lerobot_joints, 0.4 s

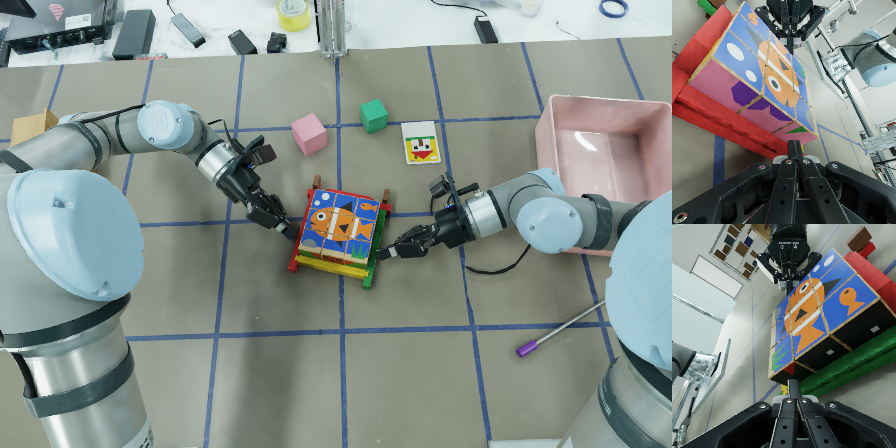R joints 79 -60 118 -104 -32 -84, 451 -87 47, -21 90 -37, 62 -17 -76, 0. L joints -87 -138 -81 -113 50 105, 503 96 44, -64 -68 -36, -62 17 77, 1. Camera 177 -20 801, 41 3 -91, -2 -100 -4
{"right_j1.pos": 79.5, "right_j2.pos": -60.2, "right_j3.pos": 117.9, "right_j4.pos": -104.4, "right_j5.pos": -31.7, "right_j6.pos": -83.7, "right_grip.pos": 0, "left_j1.pos": -87.0, "left_j2.pos": -137.5, "left_j3.pos": -80.6, "left_j4.pos": -113.4, "left_j5.pos": 50.4, "left_j6.pos": 105.5, "left_grip.pos": 1}

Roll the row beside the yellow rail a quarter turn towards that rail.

{"right_j1.pos": 80.7, "right_j2.pos": -59.2, "right_j3.pos": 114.0, "right_j4.pos": -99.8, "right_j5.pos": -34.1, "right_j6.pos": -83.3, "right_grip.pos": 0, "left_j1.pos": -88.5, "left_j2.pos": -138.0, "left_j3.pos": -78.5, "left_j4.pos": -114.3, "left_j5.pos": 52.7, "left_j6.pos": 103.0, "left_grip.pos": 0}
